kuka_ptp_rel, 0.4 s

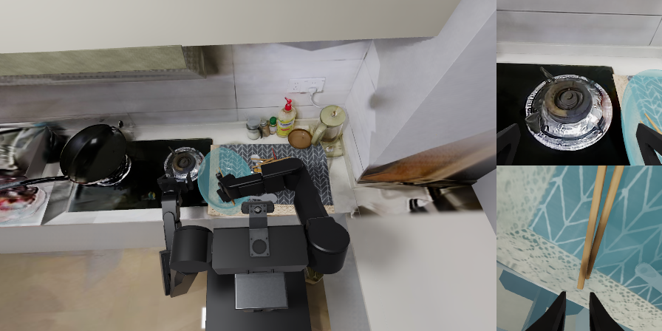R joints -63 -5 102 -87 -85 -64 69, 327 113 72, -4 -2 -100, 53 -85 -1, 19. L joints -7 -18 18 118 26 -5 -46, 401 347 199, 93 1 -37, 2 -100 3, 100. Camera -171 23 1298, 48 0 -88, -3 -100 -2

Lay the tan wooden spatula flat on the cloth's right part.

R: PTP_REL {A1 -7.76, A2 7.87, A3 -1.16, A4 -9.60, A5 -0.44, A6 8.80, A7 2.62}
R: GRIP(59.7)
L: GRIP(99.3)
